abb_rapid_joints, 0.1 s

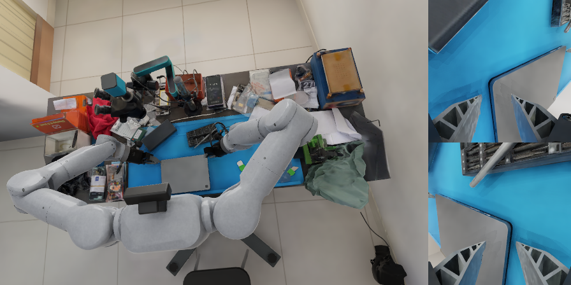R joints 13 -49 -70 -110 142 13 15, 251 -77 28, -10 66 -74, 7 -74 -67, 32. L joints 4 -25 43 -97 -117 45 -17, 253 171 27, -22 -64 -74, -7 -74 66, 32. Camera 15 -232 1143, 26 10 -96, -11 -98 -14
T_ROB_R: MoveAbsJ [12.5,-48.6,-70.3,-110.1,142.2,13.3,15.1], vmax, fine, tool0;
T_ROB_R: g_MoveTo 31.7;
T_ROB_L: MoveAbsJ [3.6,-25.1,43.4,-97.3,-117.2,45.1,-17.4], vmax, fine, tool0;
T_ROB_L: g_MoveTo 32.3;

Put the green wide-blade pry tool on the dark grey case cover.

T_ROB_R: MoveAbsJ [15.1,-46.7,-71.0,-111.7,141.8,15.2,14.1], vmax, fine, tool0;
T_ROB_R: g_MoveTo 38.5;
T_ROB_L: MoveAbsJ [1.5,-23.6,43.8,-98.6,-117.2,46.7,-17.0], vmax, fine, tool0;
T_ROB_L: g_MoveTo 38.6;
